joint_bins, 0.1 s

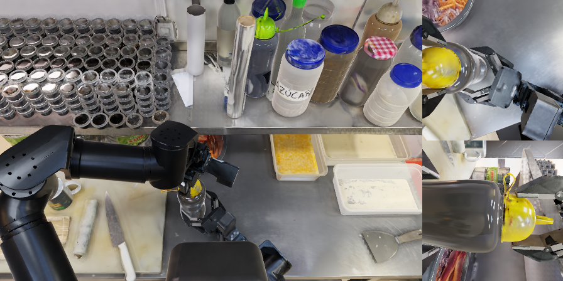R joints 10 -19 35 -115 -6 4 6, 395 59 110, 70 71 1, 71 -70 5, 85. L joints 64 152 73 -118 40 58 -64, 396 58 225, 0 0 -100, -91 41 0, 57. Camera -3 4 1053, 56 0 -83, 0 -100 0

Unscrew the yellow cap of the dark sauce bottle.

128 128 128 128 128 128 128 164 131 130 132 130 134 139 132 109
